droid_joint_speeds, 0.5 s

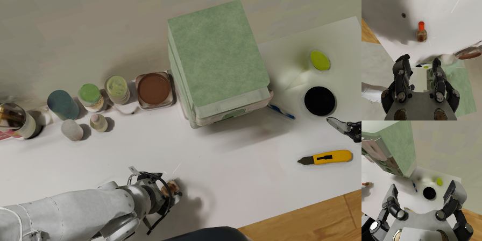R joints -111 -60 147 -117 -18 -43 54, 355 -452 235, 88 36 -30, 37 -93 -1, 120. L joints -35 -73 48 -122 161 -14 12, 300 -11 99, 14 -45 -88, 95 32 -1, 54. Camera 195 -18 1213, 22 -7 -97, -29 -96 0

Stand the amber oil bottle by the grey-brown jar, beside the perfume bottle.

[0.00, 0.00, 0.00, 0.00, 0.00, 0.00, 0.00, 0.00, 0.09, -0.09, 0.07, 0.07, 0.02, -0.03, -0.10, 0.54]
